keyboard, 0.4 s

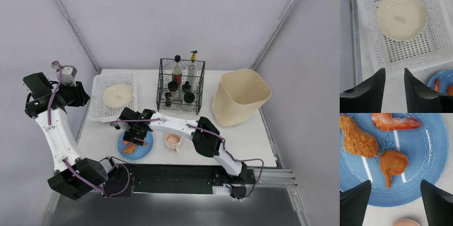R -171 767 308, -43 90 8, 18 0 98, 71. L -392 547 417, 8 56 83, 100 0 -10, 26. Camera 837, -1 86 51, 100 1 0

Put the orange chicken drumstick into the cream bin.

R> d5 f34 s4 k1 l1
